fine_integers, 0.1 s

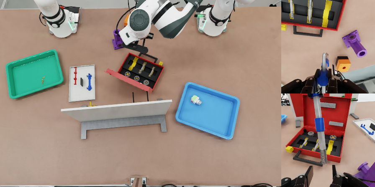R 117 31 144, 79 -20 -58, -21 -98 5, 42. L 243 22 257, -50 -2 -86, -24 -96 16, 21. Camera 850 35 1043, -33 -1 -94, 0 100 -1
11688,3099,14415,26651,-2471,13585,4200,24261,2205,25708,29185,-4130,-7864,2113

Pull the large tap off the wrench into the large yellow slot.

15092,4846,16513,28051,-823,12797,4237,26335,2800,24021,27565,-6090,-8955,27
